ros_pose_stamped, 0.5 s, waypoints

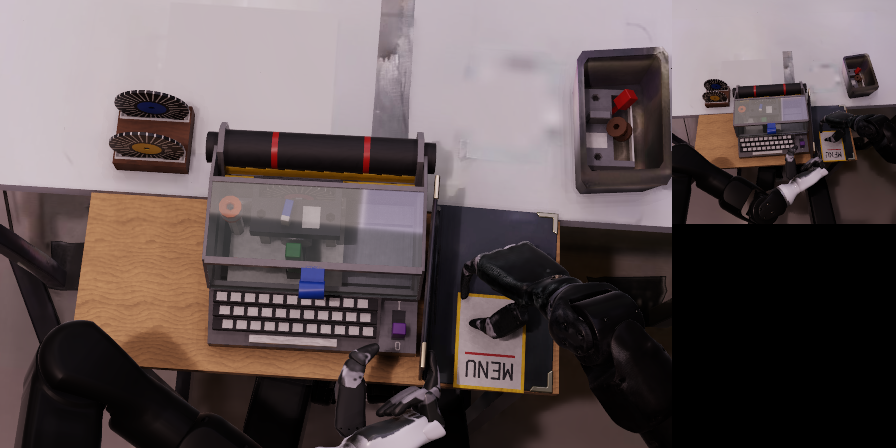R 420 -193 18, -30 61 -73, 95 25 -17, 29, tips -28 90 161, -33 141 175, -34 100 113, -51 109 108, -69 116 101. L 341 -98 137, 100 -3 -4, -4 -96 -26, 54, tips -11 99 154, -11 178 147, 8 124 97, 22 122 94, 44 125 93. Camera 157 -28 1267, 28 -1 -96, -2 -100 0
right_pose: {position: {x: 0.4195, y: -0.1935, z: 0.0180}, orientation: {x: -0.592, y: -0.719, z: -0.152, w: 0.331}}
right_gripper: {position: 0.0291}
right_thumb: {thumb_x: -0.0283, thumb_y: 0.0901, thumb_z: 0.1612}
right_index: {index_x: -0.0327, index_y: 0.1407, index_z: 0.1754}
right_middle: {middle_x: -0.0345, middle_y: 0.0997, middle_z: 0.1129}
right_ring: {ring_x: -0.0507, ring_y: 0.1085, ring_z: 0.1080}
right_little: {little_x: -0.0695, little_y: 0.1160, little_z: 0.1009}
left_pose: {position: {x: 0.3411, y: -0.0981, z: 0.1370}, orientation: {x: -0.712, y: 0.104, z: -0.689, w: 0.082}}
left_gripper: {position: 0.0541}
left_thumb: {thumb_x: -0.0111, thumb_y: 0.0991, thumb_z: 0.1543}
left_index: {index_x: -0.0108, index_y: 0.1778, index_z: 0.1474}
left_middle: {middle_x: 0.0076, middle_y: 0.1238, middle_z: 0.0970}
left_ring: {ring_x: 0.0225, ring_y: 0.1224, ring_z: 0.0935}
left_little: {little_x: 0.0440, little_y: 0.1250, little_z: 0.0935}

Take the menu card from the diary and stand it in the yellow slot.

right_pose: {position: {x: 0.3968, y: -0.1896, z: 0.0113}, orientation: {x: -0.571, y: -0.734, z: -0.133, w: 0.343}}
right_gripper: {position: 0.0280}
right_thumb: {thumb_x: -0.0283, thumb_y: 0.0900, thumb_z: 0.1612}
right_middle: {middle_x: -0.0344, middle_y: 0.0997, middle_z: 0.1128}
left_pose: {position: {x: 0.3411, y: -0.0981, z: 0.1370}, orientation: {x: -0.712, y: 0.104, z: -0.690, w: 0.082}}
left_gripper: {position: 0.0590}
left_thumb: {thumb_x: -0.0110, thumb_y: 0.0998, thumb_z: 0.1542}
left_index: {index_x: -0.0107, index_y: 0.1770, index_z: 0.1475}
